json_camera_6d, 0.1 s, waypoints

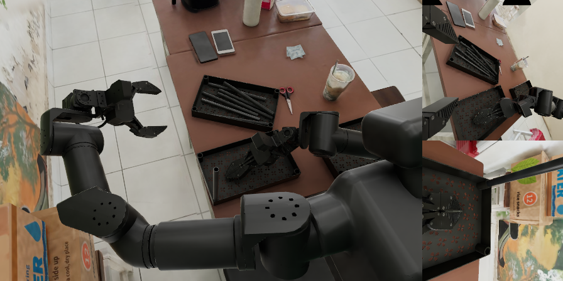R 65 118 1050, -71 55 44, -34 -82 47, 0. L -136 -89 900, 70 -4 71, 18 98 -12, 100. Camera 987, 0 -50 -86
{"right": {"position": [0.065, 0.118, 1.050], "rotation": [-0.616, -0.181, -0.766, -0.339, -0.818, 0.466], "gripper": 0.000}, "left": {"position": [-0.136, -0.089, 0.900], "rotation": [0.688, -0.213, -0.694, 0.182, 0.976, -0.120], "gripper": 0.100}}

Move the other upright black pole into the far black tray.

{"right": {"position": [0.070, 0.121, 1.055], "rotation": [-0.634, -0.184, -0.751, -0.333, -0.812, 0.480], "gripper": 0.000}, "left": {"position": [-0.124, -0.064, 0.912], "rotation": [0.689, -0.219, -0.690, 0.187, 0.975, -0.122], "gripper": 0.100}}
